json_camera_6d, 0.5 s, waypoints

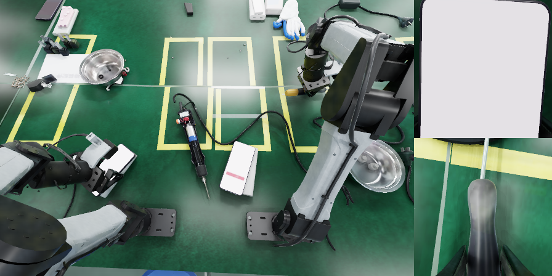R 382 -175 633, 41 36 84, 12 89 -43, 28. L -300 100 537, 29 12 95, 82 48 -31, 73. Camera 559, -2 -36 -93
{"right": {"position": [0.382, -0.175, 0.633], "rotation": [0.906, -0.277, -0.320, 0.119, 0.893, -0.434], "gripper": 0.028}, "left": {"position": [-0.300, 0.100, 0.537], "rotation": [0.491, -0.870, -0.042, 0.821, 0.479, -0.311], "gripper": 0.073}}

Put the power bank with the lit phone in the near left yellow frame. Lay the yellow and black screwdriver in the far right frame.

{"right": {"position": [0.384, -0.208, 0.591], "rotation": [0.894, -0.265, -0.362, 0.123, 0.921, -0.370], "gripper": 0.000}, "left": {"position": [-0.317, 0.075, 0.510], "rotation": [0.517, -0.854, -0.060, 0.827, 0.516, -0.224], "gripper": 0.032}}
